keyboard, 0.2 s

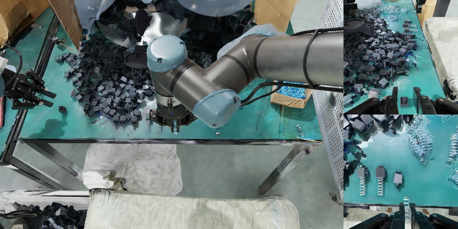R -39 658 330, 0 100 0, 100 0 -2, 11. L -431 639 432, 70 71 -5, -7 0 -100, 28. Camera 716, -6 87 49, 100 7 0

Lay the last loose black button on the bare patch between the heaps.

R> x10
